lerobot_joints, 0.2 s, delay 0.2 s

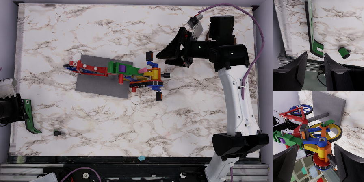R joints 6 131 129 -59 -52 31, 476 -109 204, 22 82 -53, -8 -53 -84, 73. L joints 26 99 81 -67 0 16, 264 449 108, 7 6 -100, 17 -98 -5, 30. Camera 301 0 853, 8 -1 -100, 0 -100 1
{"right_j1.pos": 5.9, "right_j2.pos": 130.7, "right_j3.pos": 128.6, "right_j4.pos": -58.6, "right_j5.pos": -52.2, "right_j6.pos": 30.9, "right_grip.pos": 82, "left_j1.pos": 26.3, "left_j2.pos": 99.4, "left_j3.pos": 81.5, "left_j4.pos": -66.8, "left_j5.pos": -0.1, "left_j6.pos": 16.3, "left_grip.pos": 34}

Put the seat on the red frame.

{"right_j1.pos": 5.9, "right_j2.pos": 130.7, "right_j3.pos": 128.6, "right_j4.pos": -58.6, "right_j5.pos": -52.2, "right_j6.pos": 30.9, "right_grip.pos": 83, "left_j1.pos": 28.5, "left_j2.pos": 103.6, "left_j3.pos": 85.2, "left_j4.pos": -70.7, "left_j5.pos": 1.4, "left_j6.pos": 19.6, "left_grip.pos": 33}
